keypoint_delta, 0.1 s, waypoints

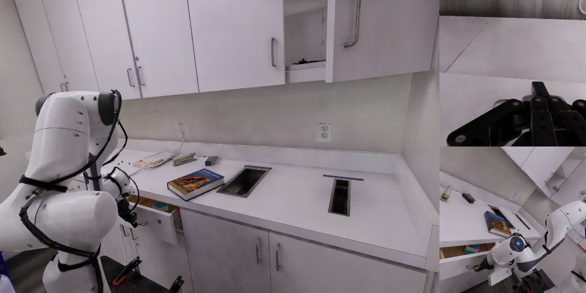R -495 623 929, 27 95 14, -83 15 53, 0. Camera 492, -3 27 96, 99 10 0

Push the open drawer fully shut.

R519510551497500499504499494
